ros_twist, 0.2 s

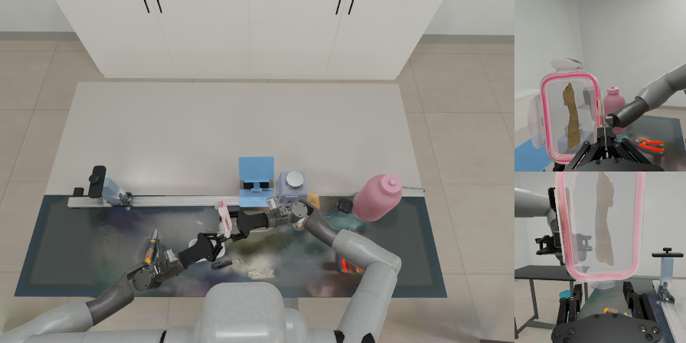R 330 84 263, -26 93 27, 96 27 0, 55. L 282 82 332, 43 -87 22, -89 -45 -2, 2. Camera 68 -9 1262, 42 -1 -91, 0 -100 1

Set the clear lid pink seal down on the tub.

right_twist: {linear: {x: -0.003, y: 0.020, z: 0.004}, angular: {x: 0.00, y: 0.00, z: 0.00}}
right_gripper: {position: 0.056}
left_twist: {linear: {x: 0.000, y: 0.000, z: 0.000}, angular: {x: 0.00, y: 0.00, z: 0.00}}
left_gripper: {position: 0.000}
